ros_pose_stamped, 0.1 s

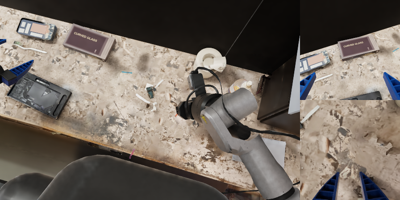R 366 -86 29, 22 28 -94, 43 -89 -16, 30. L 334 419 232, 75 -31 -58, -36 -93 2, 102. Camera 141 -21 905, 24 7 -97, 27 -96 0
right_pose: {position: {x: 0.3656, y: -0.0860, z: 0.0286}, orientation: {x: -0.961, y: -0.209, z: -0.138, w: 0.114}}
right_gripper: {position: 0.0301}
left_pose: {position: {x: 0.3345, y: 0.4191, z: 0.2321}, orientation: {x: 0.875, y: -0.158, z: 0.449, w: 0.095}}
left_gripper: {position: 0.1022}

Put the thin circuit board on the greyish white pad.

right_pose: {position: {x: 0.3756, y: -0.0078, z: 0.0453}, orientation: {x: -0.955, y: -0.248, z: -0.136, w: 0.085}}
right_gripper: {position: 0.0311}
